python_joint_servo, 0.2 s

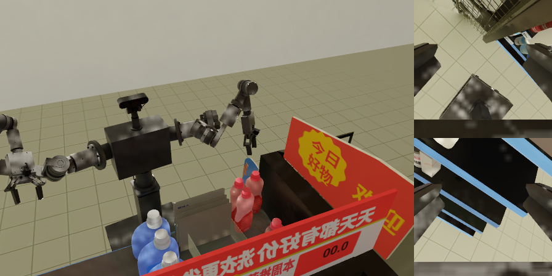R joints 143 30 -58 -113 124 109 22, 389 -548 65, 78 -1 -62, 30 -87 40, 74. L joints -38 102 -133 -90 122 138 43, 470 478 5, 28 4 -96, 61 -78 15, 74. Torso joints 0. Base. Camera 1501 -342 973, -73 39 -56, 47 88 0
right.servo_j([2.494, 0.530, -1.021, -1.968, 2.163, 1.911, 0.389])
right.gripper.move(0.074)
left.servo_j([-0.669, 1.778, -2.313, -1.579, 2.123, 2.405, 0.756])
left.gripper.move(0.074)
torso.move(0.000)
base.move(0.000, 0.000, 0.000)

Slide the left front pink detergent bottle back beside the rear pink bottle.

base.move(0.010, -0.001, -0.014)
